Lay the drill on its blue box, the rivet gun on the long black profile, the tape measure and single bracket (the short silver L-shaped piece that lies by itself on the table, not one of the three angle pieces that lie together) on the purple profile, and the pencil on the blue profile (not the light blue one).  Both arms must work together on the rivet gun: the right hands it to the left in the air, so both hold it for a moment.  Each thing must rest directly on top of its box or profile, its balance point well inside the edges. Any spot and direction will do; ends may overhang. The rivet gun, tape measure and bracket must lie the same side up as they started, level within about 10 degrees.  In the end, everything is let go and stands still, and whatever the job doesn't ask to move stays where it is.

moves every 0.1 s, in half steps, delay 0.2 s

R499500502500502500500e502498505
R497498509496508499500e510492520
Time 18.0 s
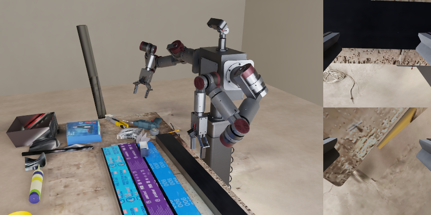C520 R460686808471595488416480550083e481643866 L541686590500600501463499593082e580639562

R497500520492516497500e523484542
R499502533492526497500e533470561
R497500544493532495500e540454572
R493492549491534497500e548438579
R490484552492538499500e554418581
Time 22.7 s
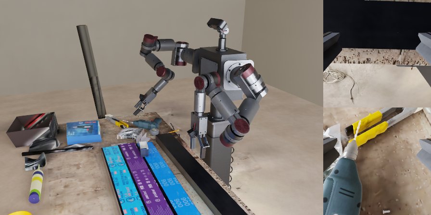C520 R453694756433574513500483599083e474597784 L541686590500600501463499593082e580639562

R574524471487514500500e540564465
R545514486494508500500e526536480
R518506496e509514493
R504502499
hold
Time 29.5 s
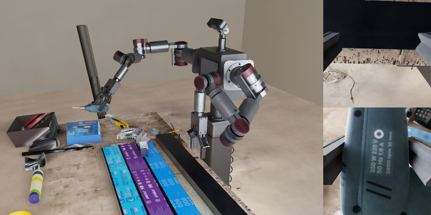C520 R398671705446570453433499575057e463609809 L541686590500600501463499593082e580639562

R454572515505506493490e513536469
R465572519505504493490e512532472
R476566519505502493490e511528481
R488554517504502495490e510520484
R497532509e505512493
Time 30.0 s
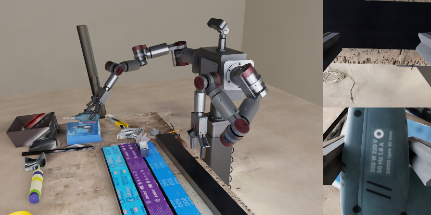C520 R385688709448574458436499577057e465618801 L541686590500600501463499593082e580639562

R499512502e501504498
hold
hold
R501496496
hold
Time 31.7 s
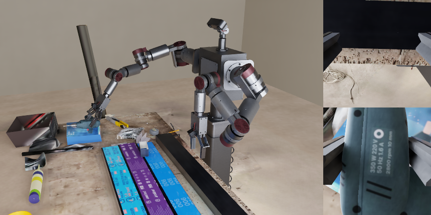C520 R385698708449575459437499577057e468622797 L541686590500600501463499593082e580639562

R503516499
R500510500
R500508500
R502506501501500498521
R502504501501500498521
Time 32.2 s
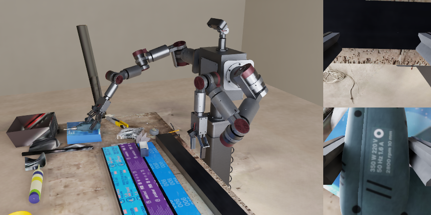C520 R385701708448575459436499577057e469624796 L541686590500600501463499593082e580639562

R502502501498500499519
R501502503500500500505
R501504504
R501504503
hold
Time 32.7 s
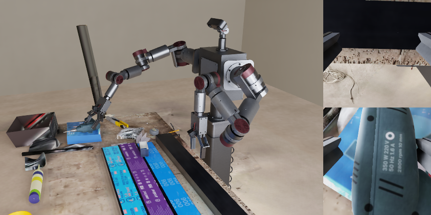C520 R386701705449574457435500576077e469624795 L541686590500600501463499593082e580639562

R501492503
R502482501
R505464510500506500500
R510452520499514497500
R514448539501520498500
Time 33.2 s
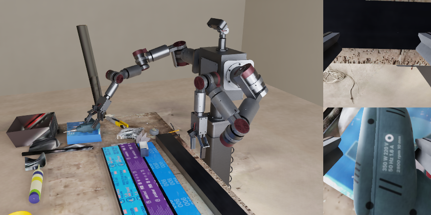C520 R387698706449575457436500577077e468623796 L541686590500600501463499593082e580639562

R520446550501528496500
R527444556503530497500
R526446558503532499500
R525448556503530499500
R524452551501530496500
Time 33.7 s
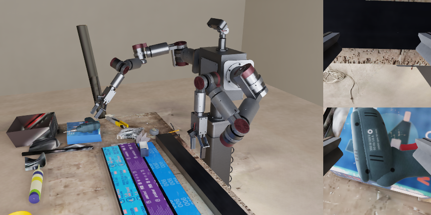C520 R393685717443577471458503591077e464615803 L541686590500600501463499593082e580639562

R517464536501522498500
R511476523500512500500
R507488511
R501496504
hold
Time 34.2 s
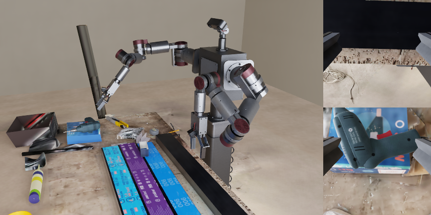C520 R398676726440578482476504597077e464609804 L541686590500600501463499593082e579639562

hold
L493500508e493500502
L474502531504502499500e475496510
L449504558511504498500e454492522
L425502586513506498500e431484533
L410496604513508500500e416472544
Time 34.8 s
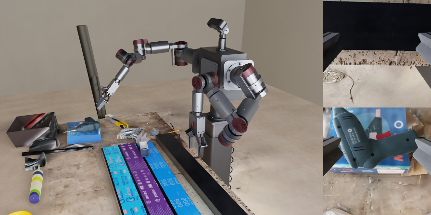C520 R398676727440578483477504597077e464608805 L539687592501600502464498593082e577639563

L397490614510508501500e406458555
L390484618506504502500e402444567
L382476617501502504500e403430576
L382470604495500509500e413420582
L381462589493498514500e428416582
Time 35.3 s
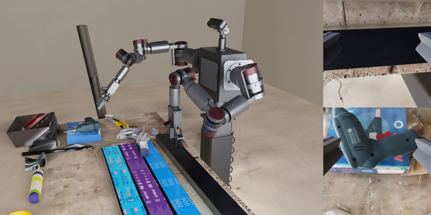C520 R398676727440578483477504597077e464608805 L513686622502599512468489594082e555629577

L383458573489494517500e441414581
L393454555489494519500e458420574
L407452541489494519500e470430566
L429458526489494517500e482446551
L456472516494496511500e491466531
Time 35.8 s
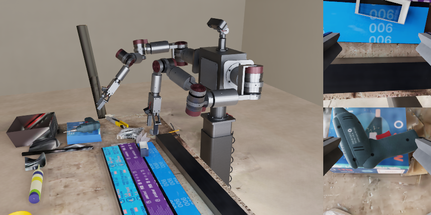C520 R398676727440578483477504597077e464608805 L484677641489599504464492593082e538609596

L481486506e498486512
L497496501
hold
hold
hold
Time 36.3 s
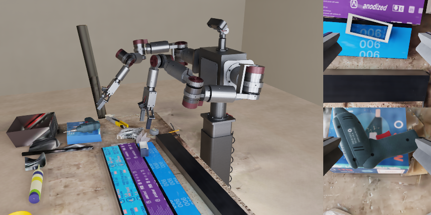C520 R398676727440578483477504597077e464608805 L476672644483599500462493592082e536603604

L488510504497500503500e498502506
L463536514493498508500e492512527
L433568527488496517500e486524550
L411590540482498526500e485534571
L399596555480504531500e487542589
L400590572481514536500e493546595
L411576589483522536500e500548594
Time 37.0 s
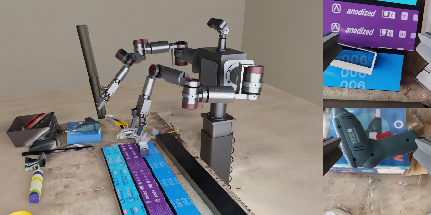C520 R398676727440578483477504597077e464608805 L463684648471595491460496592082e534606612

L431560596485526531500e508544586
L456540588489526524500e510534567
L477524564495518515500e507520541
L495510526499508504500e504508518
L500502506
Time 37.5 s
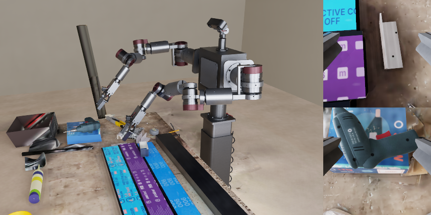C520 R398676727440578483477504597077e464608805 L441702671441580488479500598082e534617634

hold
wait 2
L496500499
L492500497
L491502495499498502487
L489502494499498502487
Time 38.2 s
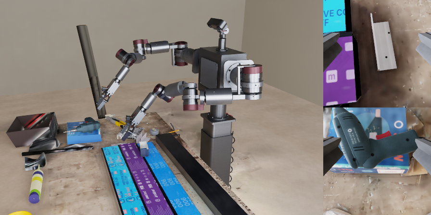C520 R398676727440578483477504597077e464608805 L440703673440579488481500598082e534618636

L491502495500498500476
L494502498500498500484
L497502501500500500476
L498502499500500500484
L497502497500500500477
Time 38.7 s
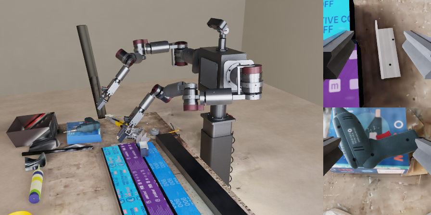C520 R398676727440578483477504597077e464608805 L437703671440579487479500598054e535619638

L496504499500500500485
L498504499500500500486
L500506500500500500494
L498512499
L498518499
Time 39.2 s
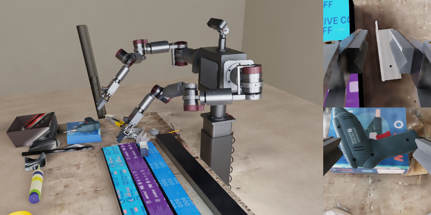C520 R398676727440578483477504597077e464608805 L437704670440579487479500598025e535620638

L500522500
L502526501
L502526501
L502524501e505508517
L502522501e505506517
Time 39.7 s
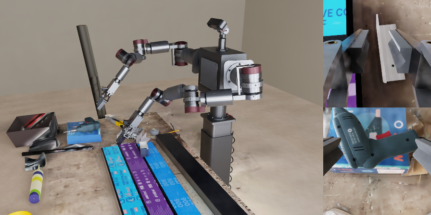C520 R398676727440578483477504597077e464608805 L436709670440579487478500598024e536623640

L499514502
L499510502
L502508501
L502504501500500500477
L500502500500500500477
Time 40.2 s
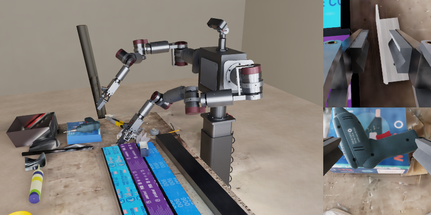C520 R398676727440578483477504597077e464608805 L436713670439578487479500598024e537625642

L500500500500500500488
hold
hold
hold
L500494500
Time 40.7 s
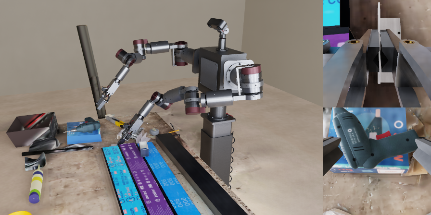C520 R398676727440578483477504597077e464608805 L436713670440579487479500598002e537625642

L500486500
L500470500
L499456502
L500446489500504500500
L502444482500510500500
L503444461499516502500
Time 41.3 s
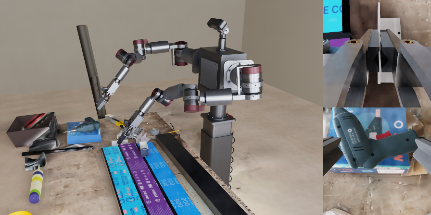C520 R398676727440578483477504597077e464608805 L437708671440579487479500598002e536621641

L509446452499522502500
L506458453500518500500
L501474467500512500500
L500488481
L500496494
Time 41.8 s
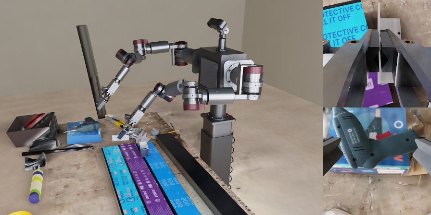C520 R398676727440578483477504597077e464608805 L440696662439579497495501600002e533611618

hold
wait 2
L501498498500504500500
L502500494500508500500
L506502489502516501500
L509504482500524500500
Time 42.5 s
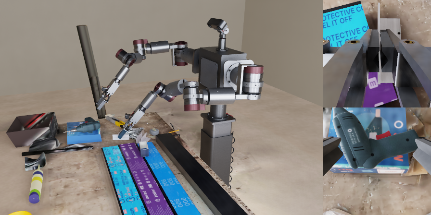C520 R398676727440578483477504597077e464608805 L440695662439579499500501600002e534610613

L509504474500526500500
L511504474502528501500
L511504474502528501500
L511504474501528498500
L511506474501528498500
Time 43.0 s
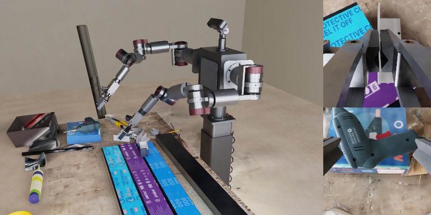C520 R398676727440578483477504597077e464608805 L442695658439578514524501597002e537610600

L511504476503526499500
L511502476503526499500
L511502476503526499499
L511502476503526499499
L512502479504524499499
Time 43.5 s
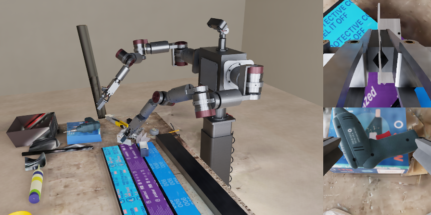C520 R398676727440578483477504597077e464608805 L446697654447579531552501586002e542609589

L513504481504524499499
L514508479503526499499
L515508482503524497499
L514510484503522497499
L508512488503516497499
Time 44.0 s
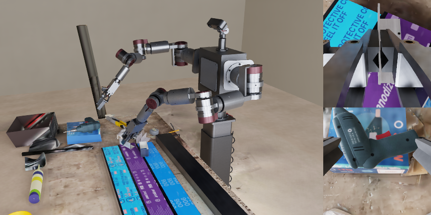C520 R398676727440578483477504597077e464608805 L448697648455578543571502570002e545613585

L508516496501508496499
L504516501
L500514500
L500508500
L502506501
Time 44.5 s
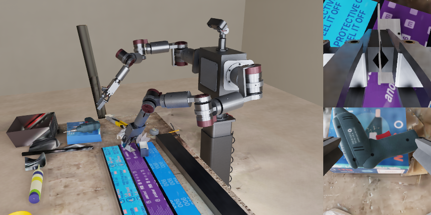C520 R398676727440578483477504597077e464608805 L450700645462579549579500561002e544618587

L500502500499502502519
L501500498499502502519
L501500498502500501515
hold
hold
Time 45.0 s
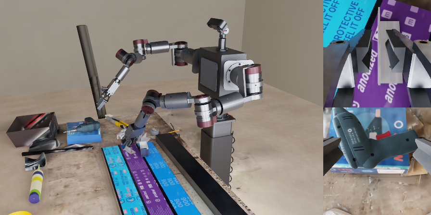C520 R398676727440578483477504597077e464608805 L450701645463579549579500561017e544618587

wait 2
L501492503498500499511
L502482505498498499511
L507466515497494497527
L512454526493490495522
L516446540489488494534
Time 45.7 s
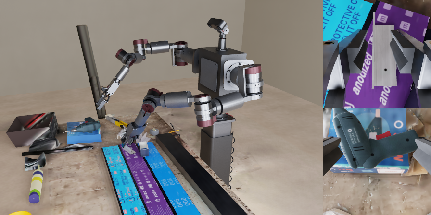C520 R398676727440578483477504597077e464608805 L451699647463579548578499562031e544616587

L519444547488486493523
L520446550488486493521
L520448552488488493510
L514462537491492497506
L508474526494496498500
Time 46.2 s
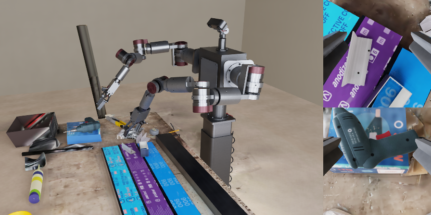C520 R398676727440578483477504597077e464608805 L456688656463585537568498573070e542602590

L503488514
L499496502
hold
hold
L502504507e499500504
